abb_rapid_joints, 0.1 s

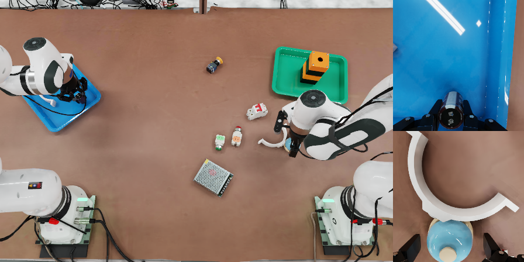R joints -23 4 52 -166 -26 159 -17, 240 -376 12, -6 -17 -98, 94 -33 -1, 89. L joints 3 11 -2 -146 1 157 -42, 444 547 40, -2 0 -100, 69 -73 -1, 32. Camera -92 23 1037, 36 1 -93, 1 -100 -1
T_ROB_R: MoveAbsJ [-23.3,3.9,51.5,-166.4,-25.6,158.9,-16.6], vmax, fine, tool0;
T_ROB_R: g_MoveTo 89.4;
T_ROB_L: MoveAbsJ [3.5,11.1,-1.7,-146.4,0.7,157.0,-42.5], vmax, fine, tool0;
T_ROB_L: g_MoveTo 32.2;

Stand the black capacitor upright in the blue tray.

T_ROB_R: MoveAbsJ [-22.8,4.1,51.5,-166.2,-26.4,159.1,-14.8], vmax, fine, tool0;
T_ROB_L: MoveAbsJ [3.5,12.5,-1.6,-146.1,0.9,159.1,-42.5], vmax, fine, tool0;
T_ROB_L: g_MoveTo 6.3;
